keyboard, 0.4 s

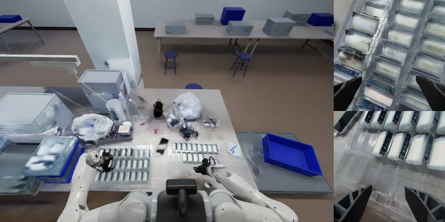R 248 1115 331, -43 81 39, 90 33 30, 50. L -428 1062 355, 24 94 23, 36 13 -92, 80. Camera 1202, 0 76 64, 100 0 0

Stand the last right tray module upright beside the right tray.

R> a13 f1 w19 k5 e2 l2 L> a8 f2 w5 k1 e3 j3
